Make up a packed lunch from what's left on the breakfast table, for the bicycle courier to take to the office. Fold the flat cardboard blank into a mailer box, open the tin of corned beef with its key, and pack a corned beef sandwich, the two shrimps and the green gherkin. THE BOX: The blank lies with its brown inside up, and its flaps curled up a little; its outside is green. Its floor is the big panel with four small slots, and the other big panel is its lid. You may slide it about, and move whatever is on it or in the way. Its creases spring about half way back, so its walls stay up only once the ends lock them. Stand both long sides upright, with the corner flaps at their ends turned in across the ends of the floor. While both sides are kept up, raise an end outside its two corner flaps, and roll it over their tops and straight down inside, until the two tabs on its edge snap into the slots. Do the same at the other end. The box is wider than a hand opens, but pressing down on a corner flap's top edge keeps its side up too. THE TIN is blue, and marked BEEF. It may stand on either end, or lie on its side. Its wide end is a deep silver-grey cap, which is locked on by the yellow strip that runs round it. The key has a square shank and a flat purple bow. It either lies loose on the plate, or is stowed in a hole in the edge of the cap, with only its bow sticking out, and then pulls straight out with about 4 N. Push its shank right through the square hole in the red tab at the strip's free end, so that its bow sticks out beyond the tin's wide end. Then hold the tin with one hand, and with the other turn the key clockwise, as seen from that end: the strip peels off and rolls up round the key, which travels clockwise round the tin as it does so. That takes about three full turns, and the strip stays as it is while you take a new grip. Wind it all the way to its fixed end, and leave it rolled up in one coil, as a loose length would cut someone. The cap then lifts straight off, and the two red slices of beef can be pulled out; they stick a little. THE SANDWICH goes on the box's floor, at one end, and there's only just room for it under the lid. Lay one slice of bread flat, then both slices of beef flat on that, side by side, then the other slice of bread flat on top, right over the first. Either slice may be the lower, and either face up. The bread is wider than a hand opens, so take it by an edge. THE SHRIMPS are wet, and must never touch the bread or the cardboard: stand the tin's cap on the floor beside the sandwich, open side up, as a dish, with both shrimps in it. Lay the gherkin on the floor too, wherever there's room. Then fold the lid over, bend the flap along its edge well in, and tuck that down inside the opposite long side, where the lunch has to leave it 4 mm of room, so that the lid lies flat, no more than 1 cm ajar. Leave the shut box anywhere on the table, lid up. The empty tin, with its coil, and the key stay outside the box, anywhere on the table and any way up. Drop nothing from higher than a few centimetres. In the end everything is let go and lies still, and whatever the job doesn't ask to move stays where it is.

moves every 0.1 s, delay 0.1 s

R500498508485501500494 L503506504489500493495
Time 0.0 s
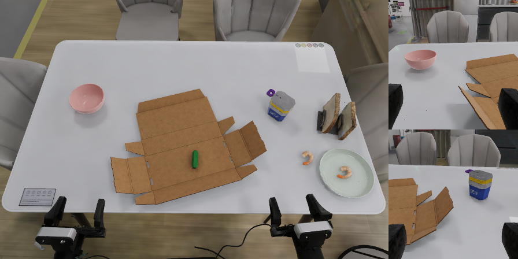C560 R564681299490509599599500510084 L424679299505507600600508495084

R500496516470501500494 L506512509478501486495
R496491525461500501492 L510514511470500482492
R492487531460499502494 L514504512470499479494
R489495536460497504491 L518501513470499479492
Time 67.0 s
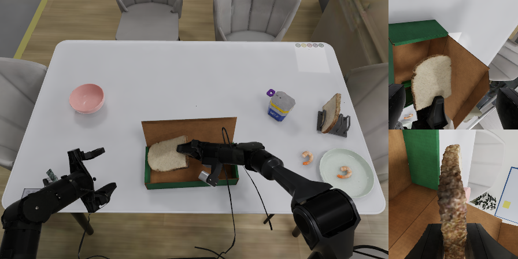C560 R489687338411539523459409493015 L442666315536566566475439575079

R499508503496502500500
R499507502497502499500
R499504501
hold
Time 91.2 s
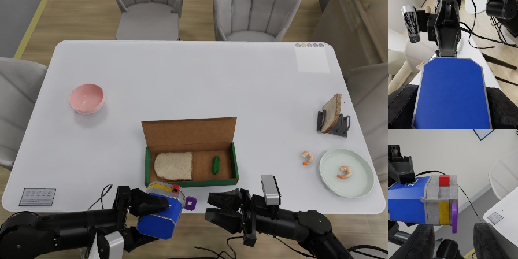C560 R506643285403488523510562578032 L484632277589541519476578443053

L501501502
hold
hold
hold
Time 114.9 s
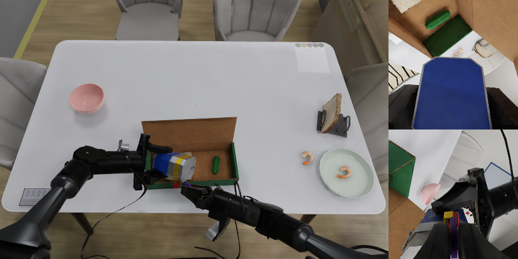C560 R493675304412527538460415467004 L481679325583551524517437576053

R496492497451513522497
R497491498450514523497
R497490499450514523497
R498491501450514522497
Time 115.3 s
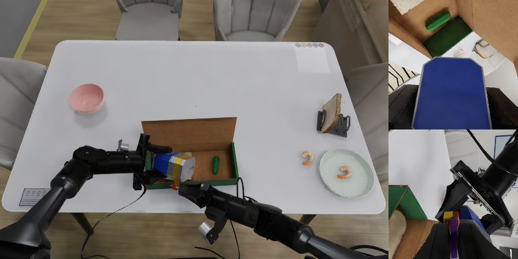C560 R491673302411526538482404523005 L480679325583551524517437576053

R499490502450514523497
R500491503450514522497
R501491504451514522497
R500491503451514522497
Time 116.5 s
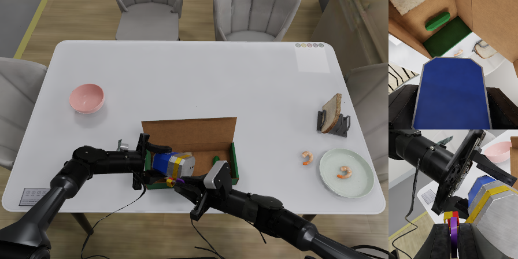C560 R489665304412524541547546575005 L480679325583551524517437576053

R502499503484505505497
R503501503496502500497
R502501502
R502501502
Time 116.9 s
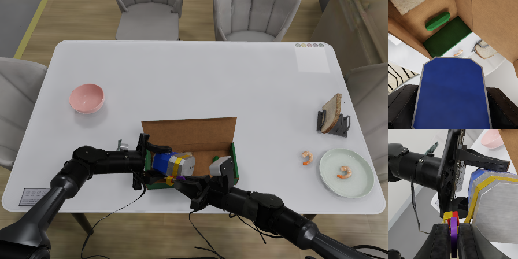C560 R489664305412525541546566559005 L480679325583551524516437576053

R502501502
R502501502
R502501502
R502501501
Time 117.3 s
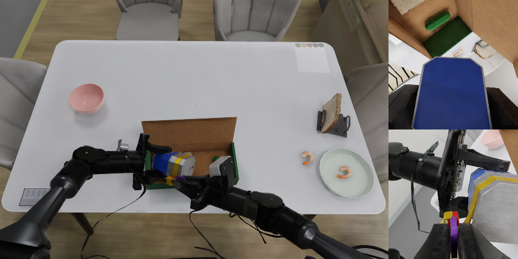C560 R489664305412525540546565560005 L480679325583551524516437576053

R501501501
R501501501
R501501501
R501501501
R501501501
R501501501500501499540
R501501501500501500540
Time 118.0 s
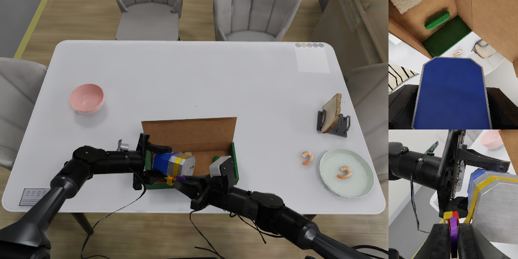C560 R490664305412526541547565560010 L480679325583551524516437576053

R500500500500500500529
R499498498500499501509
R498498498
R498498498
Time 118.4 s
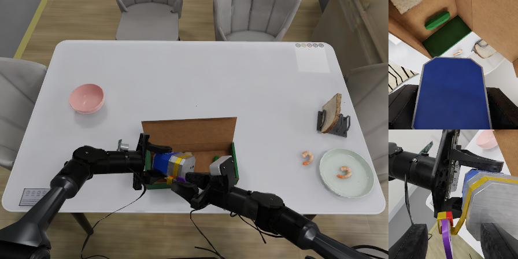C560 R490665306413527542549564559044 L480679325583551524516437576053

R499498498
R499498499520494492500
R499498499540488483500
R499499499555484476500
R499499499559483473500
R499500499560483473500
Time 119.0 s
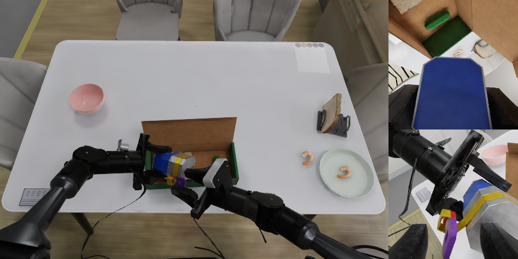C560 R490664305412525541547524585044 L480679325583551524516437576053

R500500500560483473500
R500500500560483473500
R500500499560483473500
R499500499560483472500
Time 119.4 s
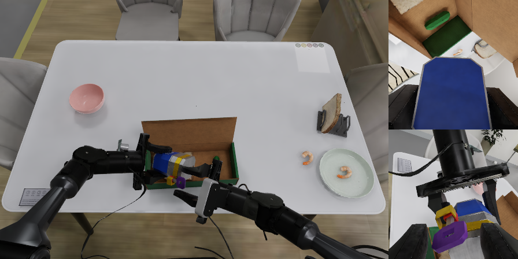C560 R490664305412525539524451584044 L480679325583551524516437576053

R499500499560483472500
R500500500560484473500
R500500500560484473500
R500500499560484472500
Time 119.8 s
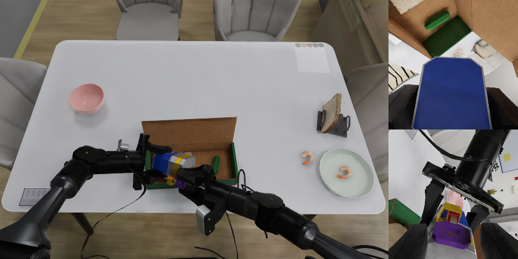C560 R490664306411526538487406533044 L480679325583551524516437576053

R500500499559484473500
R500501500559484473500
R501502501559484472500
R500501501539490482500
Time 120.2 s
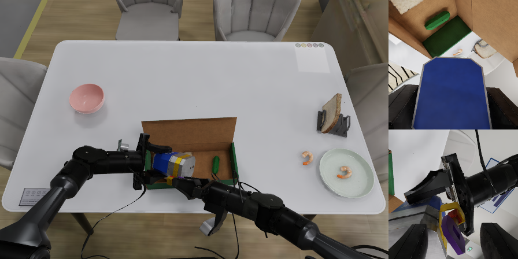C560 R490664305412528538458417462044 L480679325583551524516437576053

R500501500520495491500
R500501500506499497460
R501502501501500499460
R501502500500500500472
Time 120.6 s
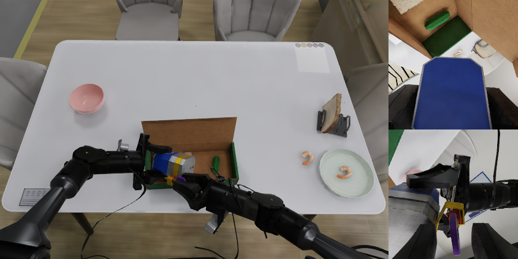C560 R490664305412528538453435439019 L480679325583551524516437576053

R500502500499500500493
hold
hold
hold
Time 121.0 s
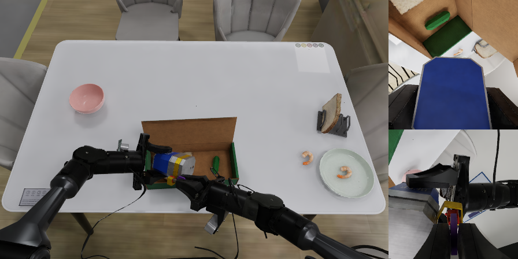C560 R490664305412528538454436439004 L480679325583551524517437576053

R501500502483505507497
R501499504468509514497
R502498506457512519497
R503498508453513521497
R502498508452513522497
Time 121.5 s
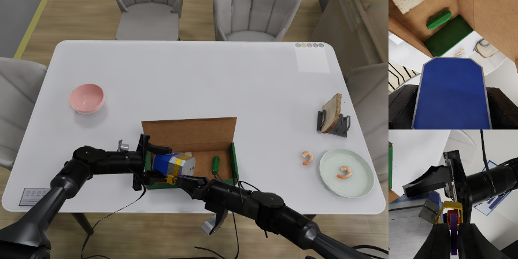C560 R490663306411527538461413470005 L480679324583551523517437576053

R501497507452513522497
R501496507451513522497
R500495507451513522497
R500495508451514522497
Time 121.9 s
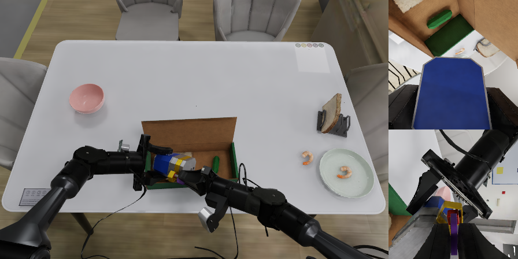C560 R491662308411526538484405526005 L481679324583551523518437576053

R500496508451514522497
R501497509451514522497
R501497509451514522497
R501496509451514522497
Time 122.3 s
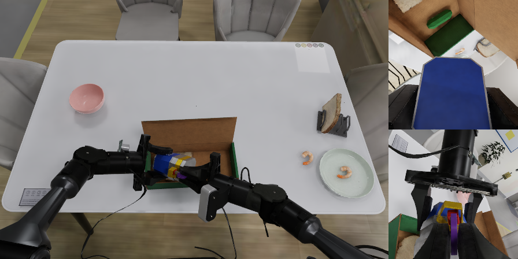C560 R492661309411525538512433573005 L481679324583551523518437576053

R500495508451515522497
R500495508451515522497
R500495509451515522497
R501496510451515522497
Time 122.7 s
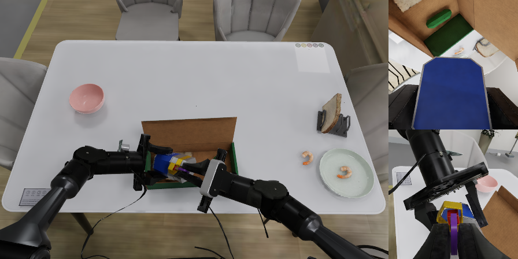C560 R492659311412524540537486592005 L481679324583550523517438576053

R501496510451514522497
R501497507467510515497
R500497505484505507497
R500498504496502502497
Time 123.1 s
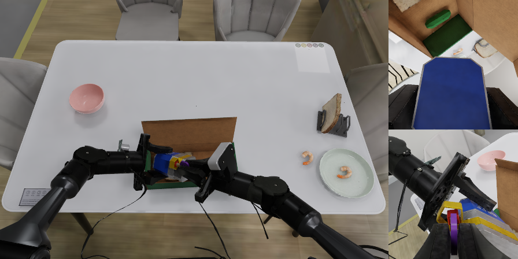C560 R492659313412525541548537580005 L481679325583550523516438577053

R500498503
R500498503
R500498503
R499498503
R500498503
R500499502
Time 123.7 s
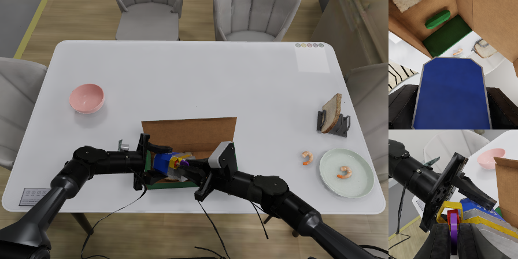C560 R492659313412525541548539578005 L481679325583550524516438577053

R500499502
R500499502
R500499502
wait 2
R501499501500500500540
R501499501500500500540
R501500501500501500529
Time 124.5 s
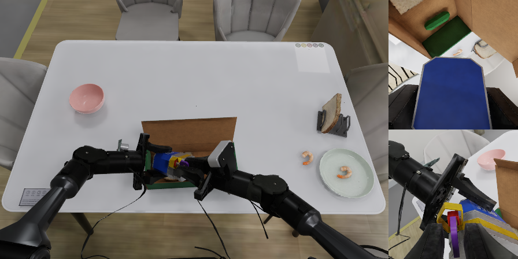C560 R492658313412525541548539579025 L480679325583551524516437576053

R501502500499500499509
R501502500
hold
hold
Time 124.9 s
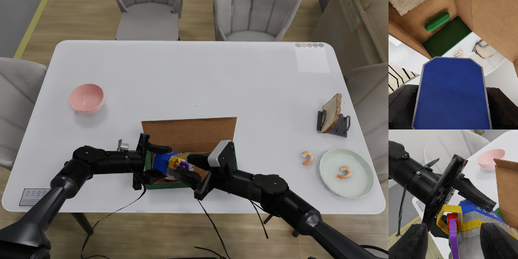C560 R492658313412525541548539578044 L480679325583551524517437575053

R500500500520495491500
R500500500540489482500
R500500500555485475500
R500500500559484473500
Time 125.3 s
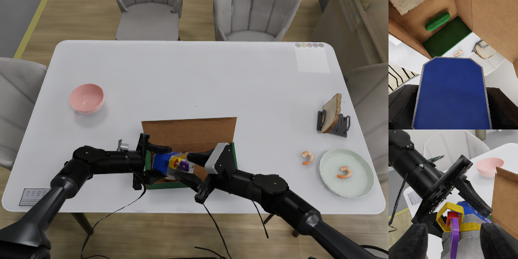C560 R492659313412525540544512589044 L480679325583551524517437576053

R500500500560484473500
R500500500560484473500
R500500500559484473500
R500501499559484473500
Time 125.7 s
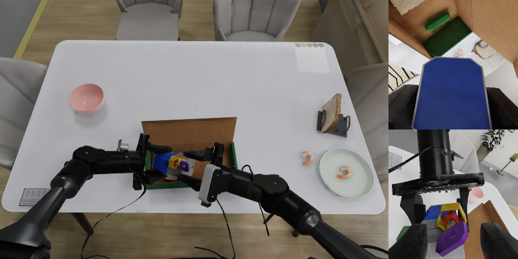C560 R492658314411525539518441578044 L480679325583551524516437576053

R500501499559484473500
R500501499559484472500
R500502499559484472500
R501502499559484473500
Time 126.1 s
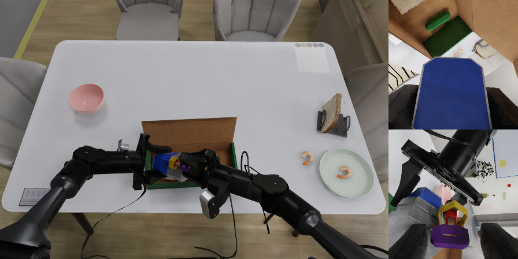C560 R492658314411526538481404522044 L480679325583551524517437576053

R500502499559484472500
R500502498559483472500
R500502498559483472500
R500502498559483472500
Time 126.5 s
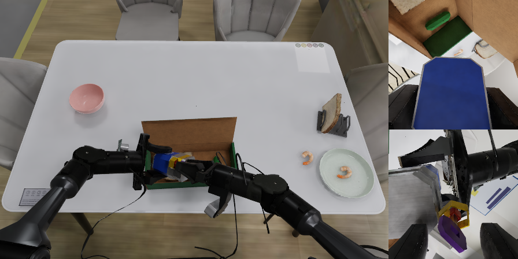C560 R492658314412528538456424453044 L480679325583551524517437576053

R500502498540488481500
R500502498521494490500
R500502498507498497460
R500502498502499499460
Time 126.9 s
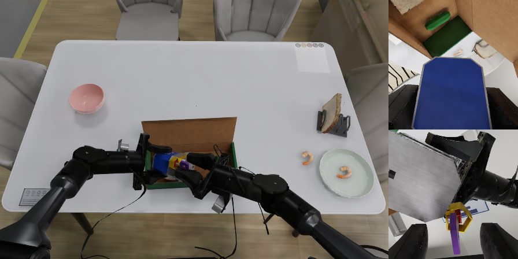C560 R492658314412529539452460422036 L480679325583551524516437576053

R500502498500500500472
R500502498499500500492
R500503498
R500503499
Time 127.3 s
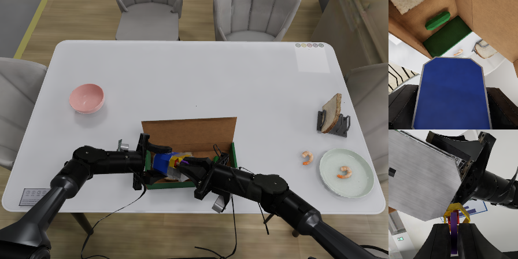C560 R492658314412528539453461421004 L480679325583551524516437576053

R501502499
R502502501484505507497
R502501504468509514497
R503501506455512520497
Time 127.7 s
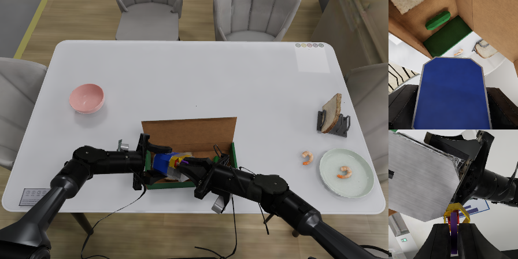C560 R492658314412528539452453426004 L480679325583551524517437576053

R503502506451513523497
R503502507450513523497
R502501508450513523497
R502500508449513523497
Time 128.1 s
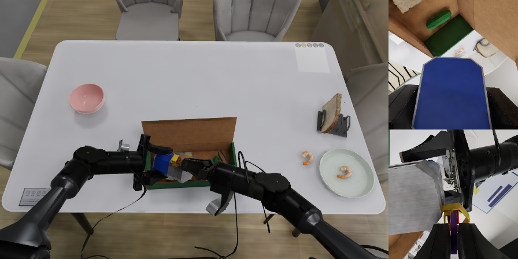C560 R494658316412527539460413470004 L481679324583551523518437576053

R501498509450513523497
R501497509450513524497
R502498510449514524497
R502499510449514524497
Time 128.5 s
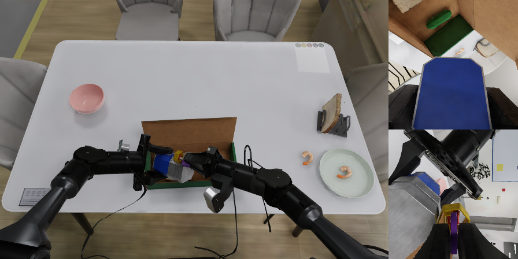C560 R495658318412526539484405527005 L481679324583551523518437576053

R502500509449514524497
R503501509450513524497
R503502508450513524497
R502503507450513524497
